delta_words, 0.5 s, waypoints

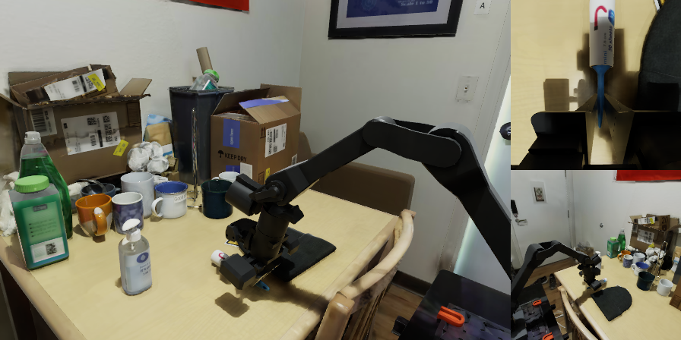R 17 436 564, -19 97 17, 66 0 75, 7. Camera 454, 1 32 95, 100 -4 0

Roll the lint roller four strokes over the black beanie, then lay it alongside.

R right 0 tipaway 0 open 26
